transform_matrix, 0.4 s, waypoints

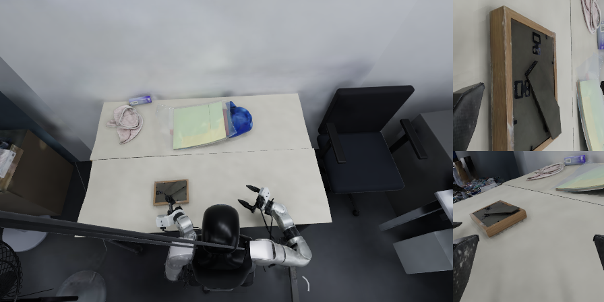R 258 -93 124, 48 88 -3, 85 -47 -25, 80. L 219 254 82, 66 59 -46, 54 5 84, 81. Camera -120 -19 1192, 49 1 -87, 2 -100 0
right matrix: 0.230 0.848 0.477 0.258 -0.095 -0.468 0.878 -0.093 0.968 -0.248 -0.027 0.124; gripper: 0.080
left matrix: -0.520 0.537 0.665 0.219 0.806 0.051 0.589 0.254 0.283 0.842 -0.459 0.082; gripper: 0.081

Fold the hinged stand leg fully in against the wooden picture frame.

done
